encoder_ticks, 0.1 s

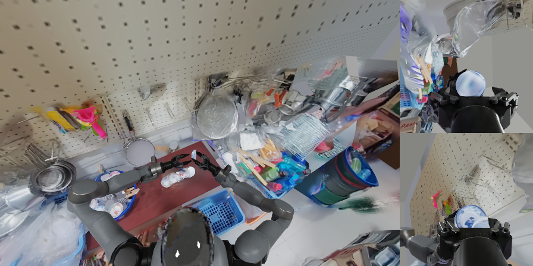R joints -16 44 -47 87 101 29 -47, 537 -15 330, 35 78 52, 92 -19 -33, 78. L joints 150 37 -80 -94 -158 21 50, 526 6 320, 29 -95 15, -17 11 98, 101. Camera -86 -19 1245, 66 -3 -75, -3 -100 2
1864,2553,1509,3043,3199,2383,1516,78,3754,2472,1142,975,250,2282,2613,101

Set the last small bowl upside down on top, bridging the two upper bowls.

1864,2553,1509,3043,3199,2383,1516,64,3772,2499,1108,983,234,2270,2587,102
